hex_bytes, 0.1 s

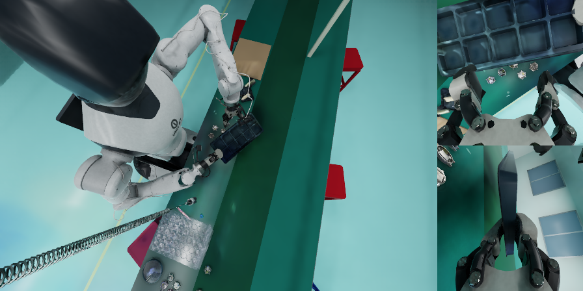R 5 876 223, 76 6 65, 27 -94 -22, 16. L 78 791 380, 11 94 -31, -86 -6 -50, 95. Camera 1010, -1 96 29, 100 1 0

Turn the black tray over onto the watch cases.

8087FF8027FC8029A5FFF76682A7977F493F89C347
